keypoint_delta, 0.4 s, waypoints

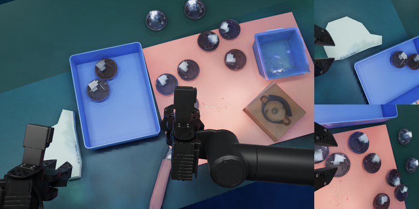R 69 974 246, 4 81 59, 100 0 -5, 42. L -230 905 92, 6 94 33, 98 0 -19, 25. Camera 1046, 0 97 26, 100 0 0

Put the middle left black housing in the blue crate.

R500530526499500500499500500 L500500500504500499496500501
